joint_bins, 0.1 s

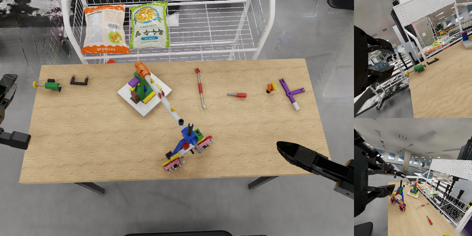R joints 66 -50 -59 -135 -143 49 -5, 303 -209 322, 56 78 -29, 4 -38 -93, 30. L joints -42 69 -79 -69 -32 3 24, 603 508 117, 95 -13 -28, -19 47 -86, 40. Camera 157 10 846, 38 -2 -92, -3 -100 0

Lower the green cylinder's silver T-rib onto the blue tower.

129 135 120 127 134 137 128 83 129 133 129 114 135 133 115 107
